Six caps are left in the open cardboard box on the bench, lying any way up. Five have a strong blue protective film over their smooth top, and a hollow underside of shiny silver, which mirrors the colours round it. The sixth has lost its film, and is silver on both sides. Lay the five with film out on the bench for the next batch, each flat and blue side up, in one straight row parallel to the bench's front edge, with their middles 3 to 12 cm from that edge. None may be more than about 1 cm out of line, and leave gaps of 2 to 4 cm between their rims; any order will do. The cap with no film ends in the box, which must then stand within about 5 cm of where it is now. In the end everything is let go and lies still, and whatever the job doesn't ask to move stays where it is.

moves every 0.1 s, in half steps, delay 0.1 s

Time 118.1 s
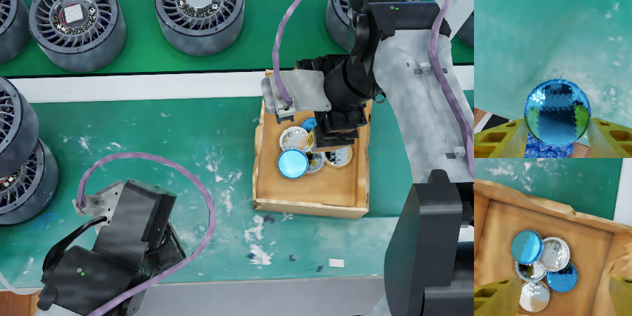C572 R523679326464593498476493597066 L467690281498595530588487547044

R527492452493448480500 L454504505514510535490
R522490465495462486500 L464500506512508529490
R515488479497476492500 L473496508511506521490
R509488487498484496500 L480496507507504516490
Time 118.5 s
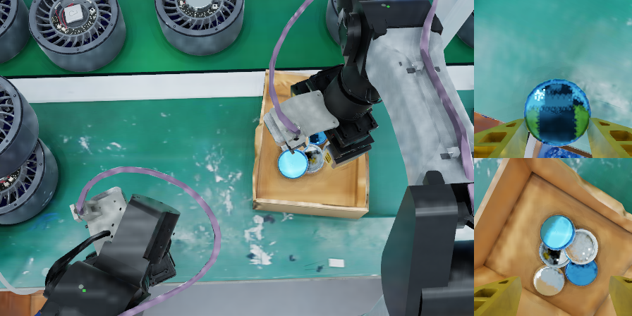C572 R527680320476596488454499589066 L462691280488593535591496542044

R505486490498490498500 L484496507505502512490
R503486492498494498500 L486496505503502512490
R501486492 L486496505503502510490
R501486492 L488496505503502510490
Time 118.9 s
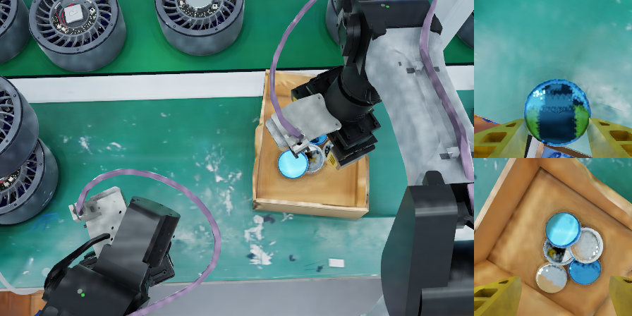C572 R527680320478597487450500587066 L462691281486592537591497541044

R500486494 L488498505503502510490
R502486494 L488498505503502510490
R502486494 L488498505503502510490
R500486494 L488498505503502510490
R500486494 L488498503503502510490
R500486494 L488498503503502510490
R500486494 L488498503503502510490
R500486494 L486498503503502510490
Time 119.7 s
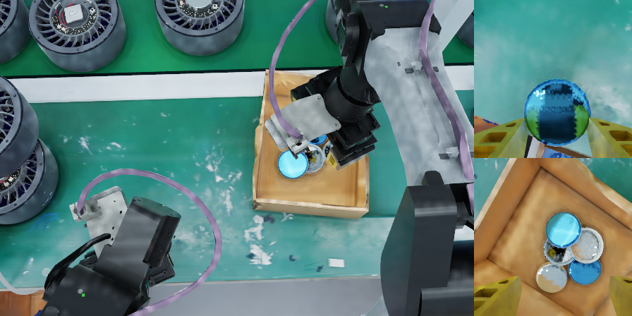C572 R527680319478597487450500587066 L462691281486592538591497541044

R500488494 L488498503503502510490
R500492494 L490498503501502508490
R500494494 L492498503502500506490
R500496498 L492498503502500506490
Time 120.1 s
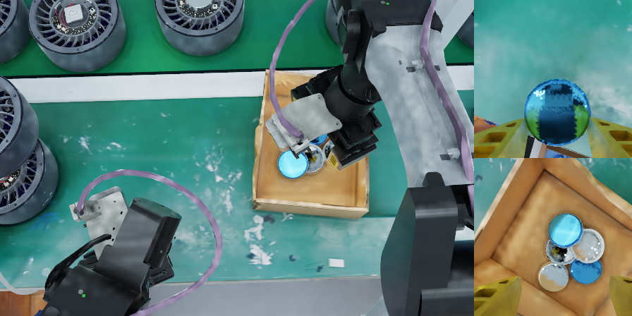C572 R527679319478597486449501586066 L461691281485591538591498541044

L492498503502500506490
R500496502 L492498503502500506490
R500496502 L492498503502500506490
R500496502 L492498503502500506490
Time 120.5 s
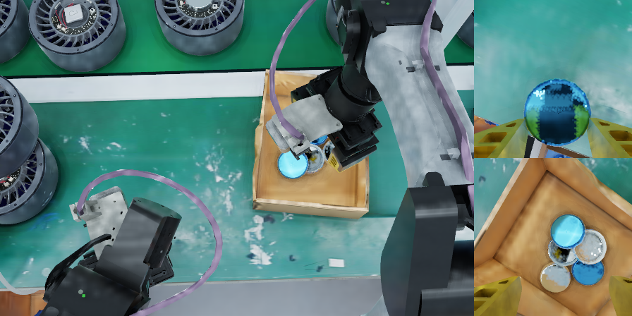C572 R527679318478596485449502586066 L461691281485591538591498541044

R500496504 L492498503
R500496504 L494498502
hold
hold
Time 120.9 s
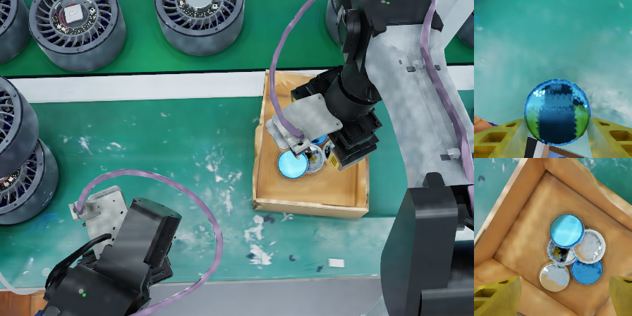C572 R527679319478597485449502586066 L460690281483591538591500540044

hold
R492508497510502507500 L500506500
R486518497517502513500 L500512500
R472542492530506524500 L500522500
R460556499542508535500 L500530500
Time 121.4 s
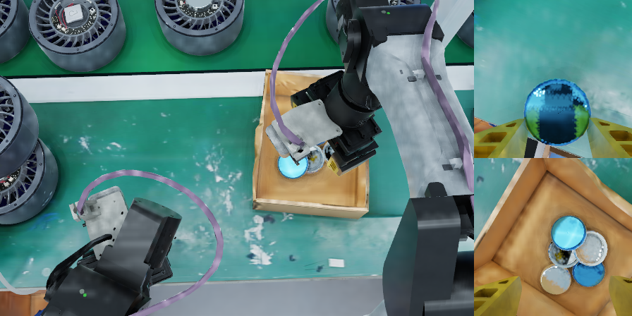C572 R527680317477597488449498586066 L460692281483591538592500540044

R463564512536508530500 L500534502
R472560530530506524500 L502534504
R481556543523506516500 L504532506
R488560533515504511500 L503532508
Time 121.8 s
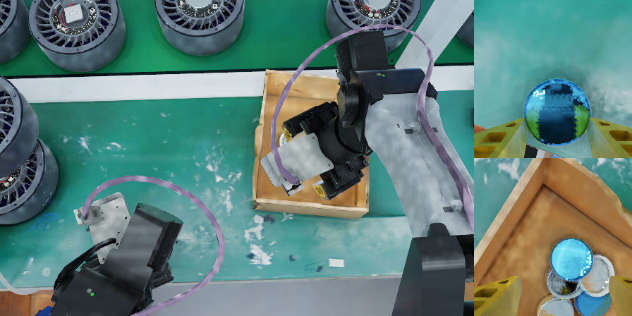C572 R523690313467594500451482585066 L460697280482591537592502540044

R490560523509504509500 L503526508
R493558516505504508500 L503522510
R493544512503504508500 L505514510
R493532510503504508500 L503510508
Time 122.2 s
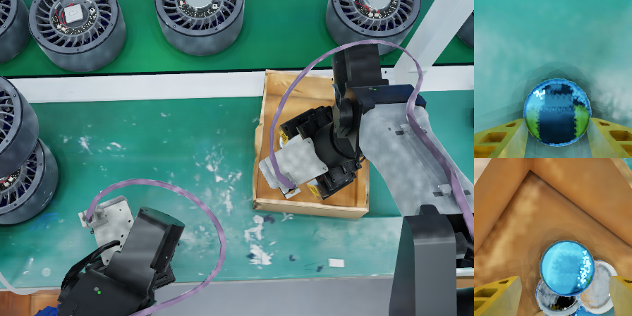C572 R522697315466594504451478584066 L460702280482591537592502540044

R493522508501504508500 L504504506
R494520504500504506500 L502502504
R494518502498504506500
R496518500498504506500
